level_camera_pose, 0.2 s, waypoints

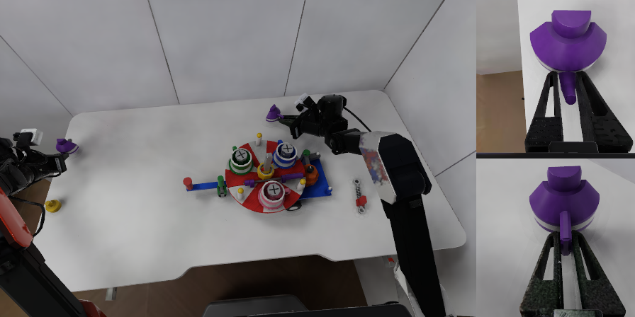R 150 644 536, -72 40 57, 63 2 78, 7. L -544 644 387, 1 63 77, 100 -3 0, 13. Camera 688, 0 86 51, 100 0 0
R537661384428540557563502578007 L364661347501563577600497500013

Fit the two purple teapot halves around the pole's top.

R538656385428539558563500578000 L364655347500562579600499500000
